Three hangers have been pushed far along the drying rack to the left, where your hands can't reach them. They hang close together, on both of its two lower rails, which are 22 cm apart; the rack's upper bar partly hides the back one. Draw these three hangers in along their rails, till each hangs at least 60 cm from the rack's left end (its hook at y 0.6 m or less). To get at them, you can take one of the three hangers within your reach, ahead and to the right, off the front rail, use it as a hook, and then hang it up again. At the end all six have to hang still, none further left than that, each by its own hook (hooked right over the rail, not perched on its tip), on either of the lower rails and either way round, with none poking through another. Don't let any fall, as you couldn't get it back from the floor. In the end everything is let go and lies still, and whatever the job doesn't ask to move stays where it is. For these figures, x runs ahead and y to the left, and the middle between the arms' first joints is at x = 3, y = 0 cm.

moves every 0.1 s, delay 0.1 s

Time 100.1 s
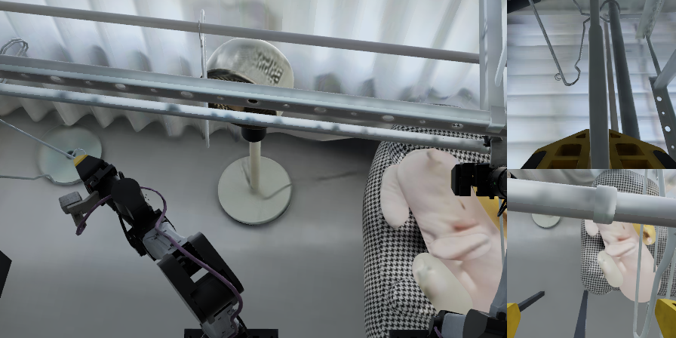C565 R612787380500588547600499500094 L405805396425501566500400501006

L518501498500505499495
L516501500500504499495
L514502500500504499495
L514503499500504499495
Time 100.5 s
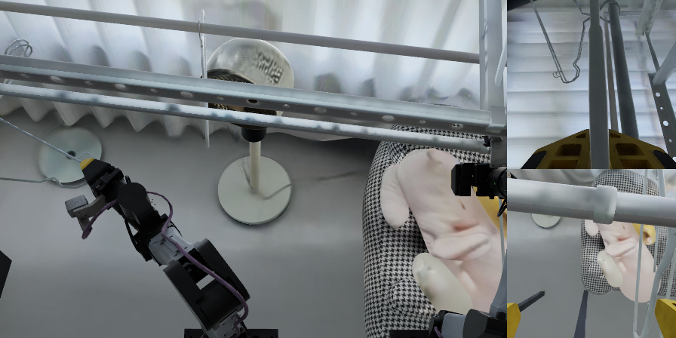C565 R612787380500588547600499500094 L408804395425500566500400501006

L514503498499504499495
L512503499500504499495
L510502501500504499495
L508503503500504499495
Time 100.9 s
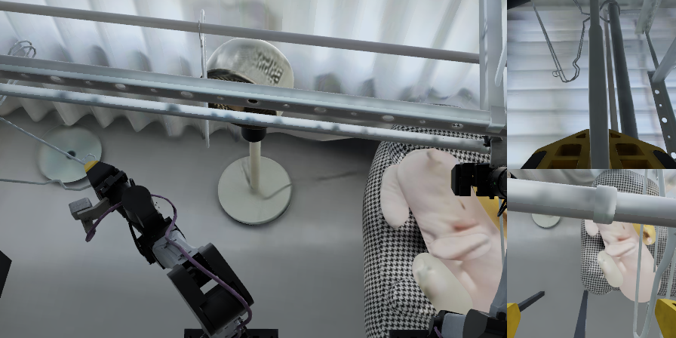C565 R612787380500588547600499500094 L410804394426500567500400501006

L508502503500504499495
L508502503500504499495
L508502503500504499495
L507502504500504499495
L507502504500504499495
L507502504500504499495
L506502504500503499495
L506502504500503499495
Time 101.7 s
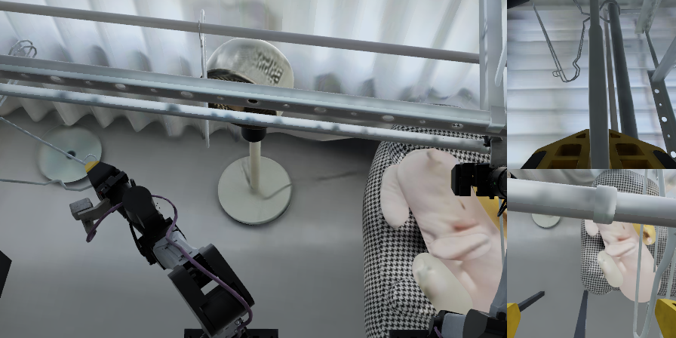C565 R612787380500588547600499500094 L411804394426500567500400501006

L506502503500503499495
L506502503500503499495
L505502503500503499495
L505502503500503499495
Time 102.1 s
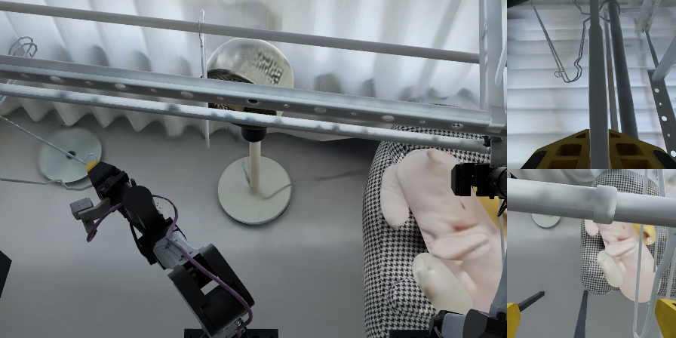C565 R612787380500588547600499500094 L411804394426500567500400501006

L505502503500503499495
L505502503500503499495
L505502503500503499495
L505502503500503499495
L504502503
L504502503
L503501502
L502501502
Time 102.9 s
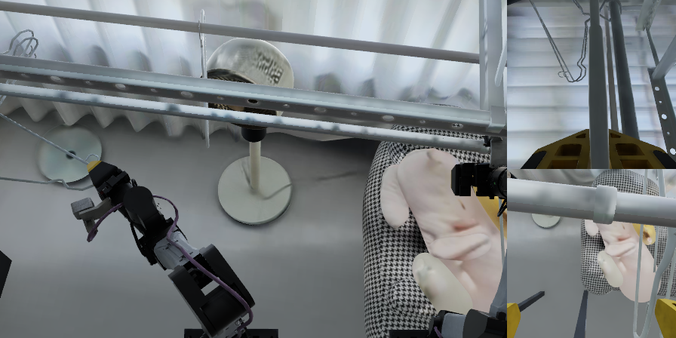C565 R612787380500588547600499500094 L412805394427501569500400500006

L501501501
hold
hold
L499499498500503501495
L498498494501505502495
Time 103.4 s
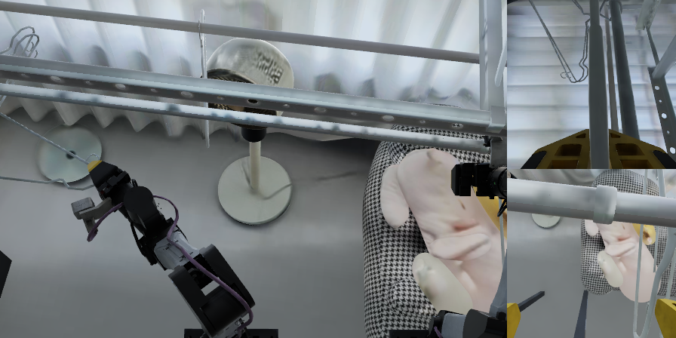C565 R612787380500588547600499500094 L412805394427500569500400500006

L493498488501506502495
L490498485501506502495
L485498485501505502495
L481497486501505502495
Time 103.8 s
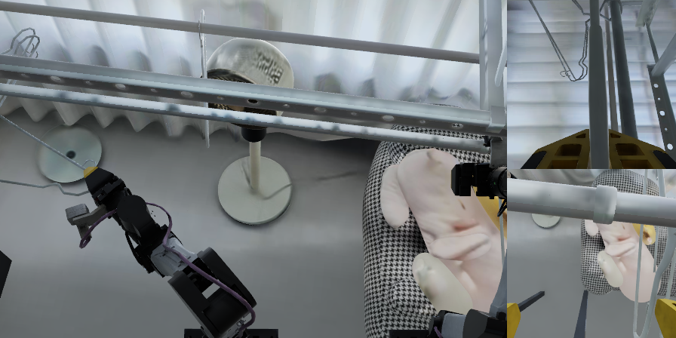C565 R612787380500588547600499500094 L410805390430500572500400500006

L476497488501504502495
L471498491500503502495
L466499496
L462498500500503501495
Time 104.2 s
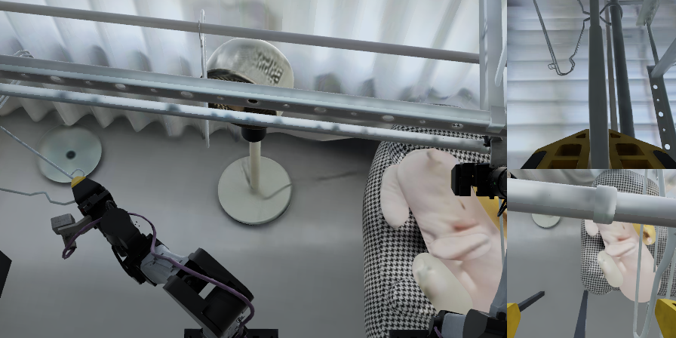C565 R612787380500588547600499500094 L402806386434500575500400500006

L460499504500504501495
L458500507501506501495
L459499507501508502495
L462499505501510502495
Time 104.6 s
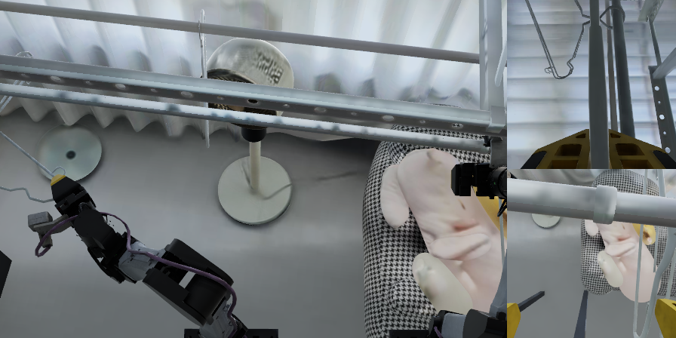C565 R612787380500588547600499500094 L393806387439500579500400500006

L472499499501510503495
L482499495501511503495
L491500493501511503495
L496500493501512503495
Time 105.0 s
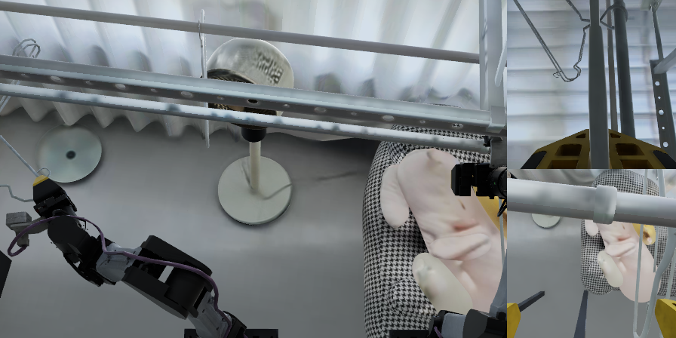C565 R612787380500588547600499500094 L385806386449499586501400499006

L502500491501512503495
L507501488501513503495
L512502486500513502495
L516505484499512502495
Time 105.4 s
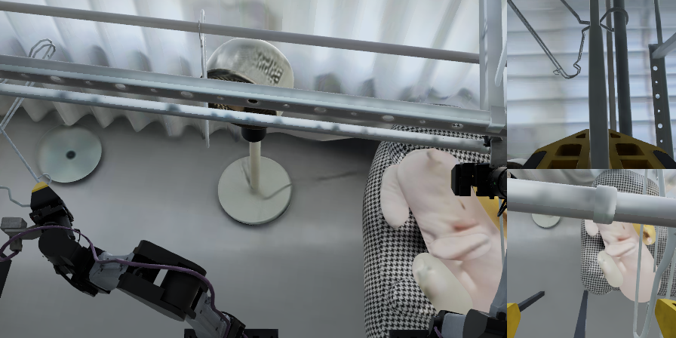C565 R612787380500588547600499500094 L387806383459498591502400499006

L519508484499511502495
L521505484499510502495
L524506486498510502495
L524505486498510502495
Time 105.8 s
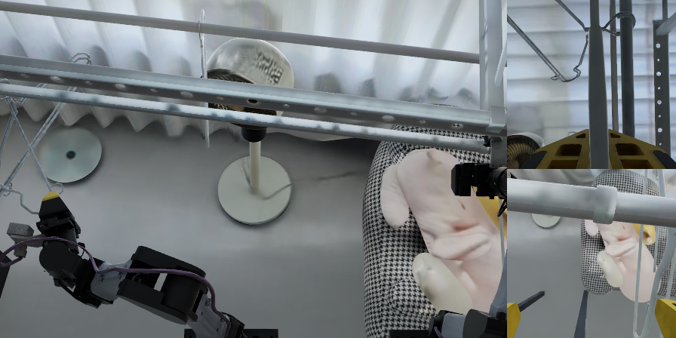C565 R612787380500588547600499500094 L394809380472499596501400499006

L524506486498509502495
L525508487498509502495
L526510489498508501495
L526509490498508502495
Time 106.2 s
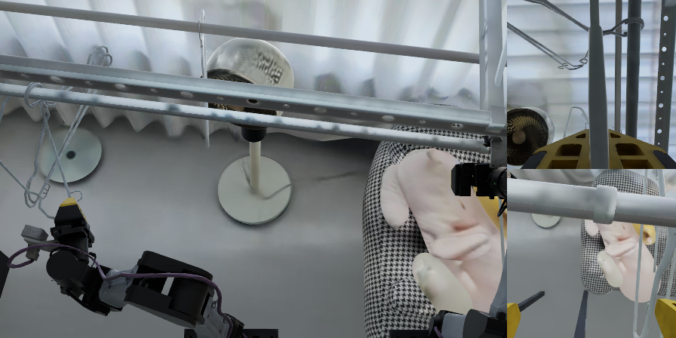C565 R612787380500588547600499500094 L404811377484501599500400501006

L526508491499508502495
L526507492499507502495
L526507493499507502495
L526506494499506502495
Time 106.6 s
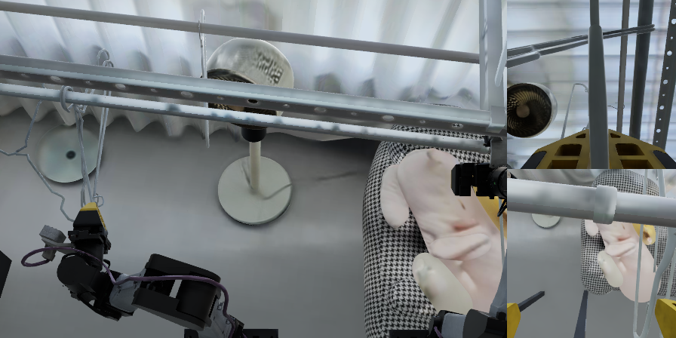C565 R612787380500588547600499500094 L414814375496502600499400502006

L526506495499506502495
L527507495499506501495
L528508496499507500495
L529508497499507499495
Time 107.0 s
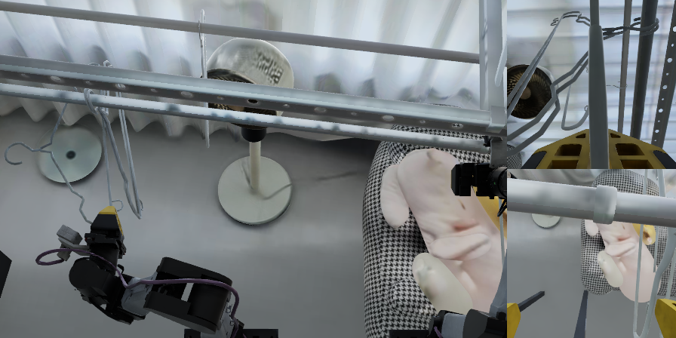C565 R612787380500588547600499500094 L425815374506502600500400502006

L525507498499503498495
L521507498
L517505497
L514504496499496500495
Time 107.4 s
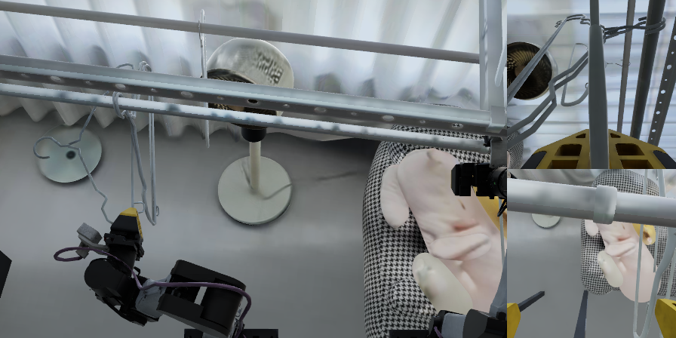C565 R612787380500588547600499500094 L436816374514502599500400502006

L514503495499497500495
L516505496499499500495
L499506497499498498495
L483506499498496496495
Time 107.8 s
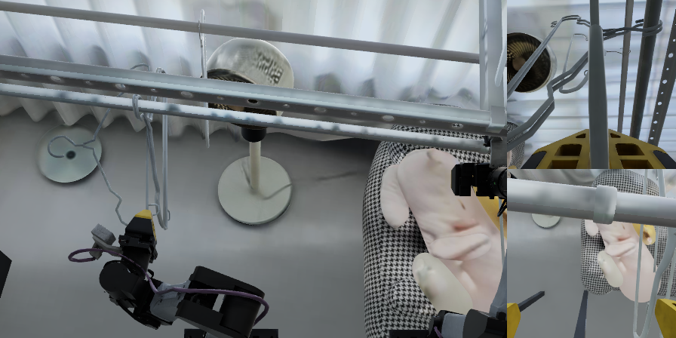C565 R612787380500588547600499500094 L443816372517502599502400501006

L469504501498495496495
L463500503499494497495
L463500503499494499495
L468501502499494498495
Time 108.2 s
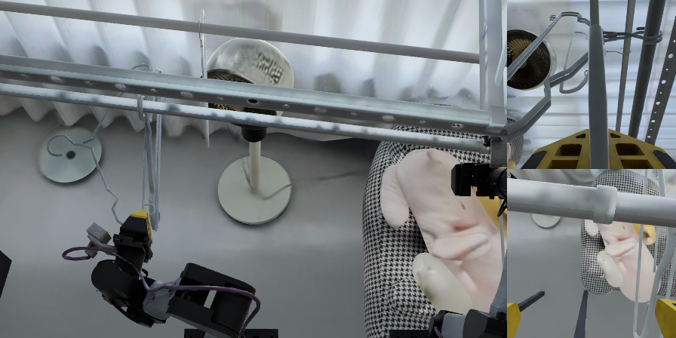C565 R612787380500588547600499500094 L439816373518502598499400502006

L475501501499495499495
L476502500499494499495
L477503500499493499495
L475503501499493499495
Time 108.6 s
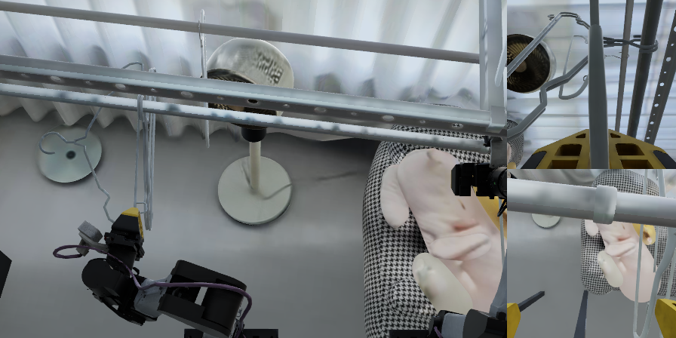C565 R612787380500588547600499500094 L436815373519502598500400502006

L474503501499493499495
L473502501499493499495
L475502501499492499495
L478503500499493499495
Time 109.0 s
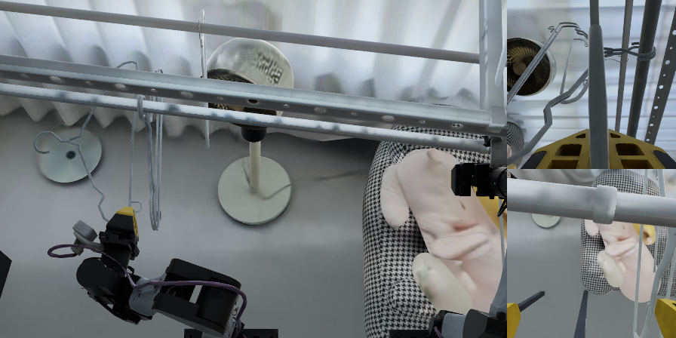C565 R612787380500588547600499500094 L433814374518502598500400502006

L481504500499493498495
L481505500499493498495
L482504499499493498495
L482504499499493499495
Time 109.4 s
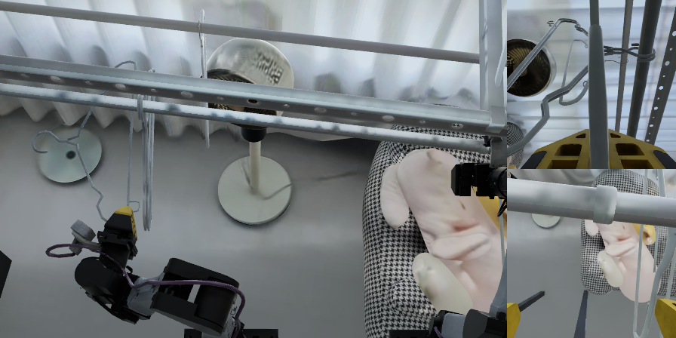C565 R612787380500588547600499500094 L432815374518502598500400502006

L482503499499493499495
L482503499499493499495
L482503499499493499495
L482503499499493499495
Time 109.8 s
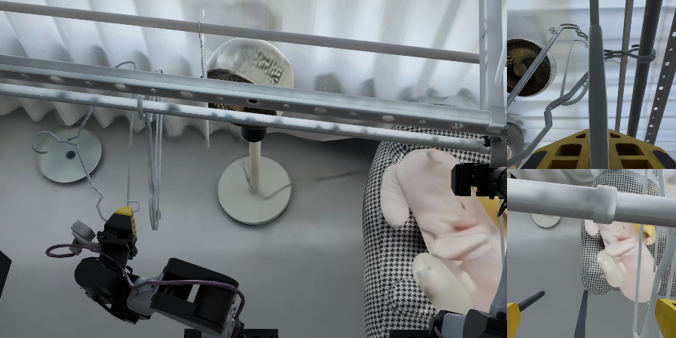C565 R612787380500588547600499500094 L432815374518502598500400502006

L483503499499493499495
L485503500499494499495
L490504501499495499495
L492503501499496499495
